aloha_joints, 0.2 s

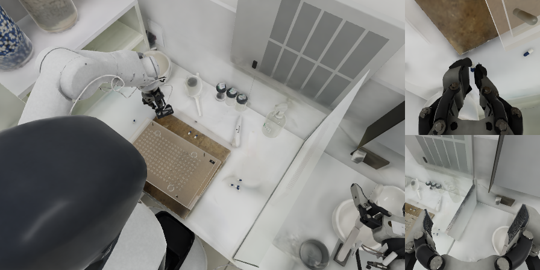R joints -59 -23 119 -102 0 -13 72, 460 -438 474, 88 39 -26, 40 -92 -3, 120. L joints 142 81 -89 -77 44 -33 26, 479 313 65, 0 0 -100, -89 45 0, 4. Camera 143 -190 999, 33 24 -91, 59 -81 0
[2.487, 1.420, -1.554, -1.345, 0.777, -0.575, 0.448, 0.04, -1.033, -0.401, 2.085, -1.776, -0.004, -0.226, 1.264, 1.00]

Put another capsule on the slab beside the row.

[2.479, 1.498, -1.582, -1.360, 0.976, -0.465, 0.562, 0.00, -1.033, -0.401, 2.085, -1.776, -0.004, -0.226, 1.264, 1.00]
